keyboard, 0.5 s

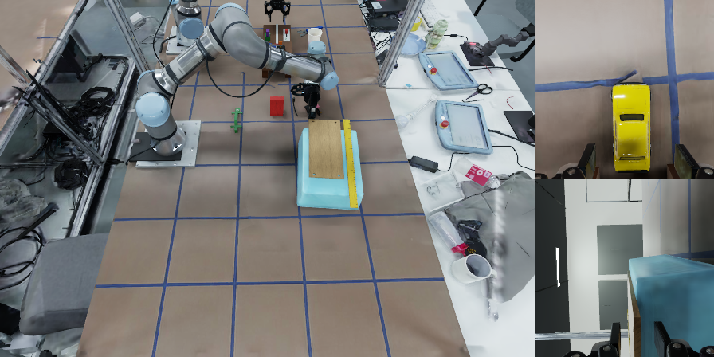R 179 892 798, -7 0 -100, -1 100 0, 33. L 43 918 1543, 0 100 0, 100 0 -6, 70. Camera 997, -1 87 49, 100 1 0

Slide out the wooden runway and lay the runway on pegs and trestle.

R> a1 s10 x1
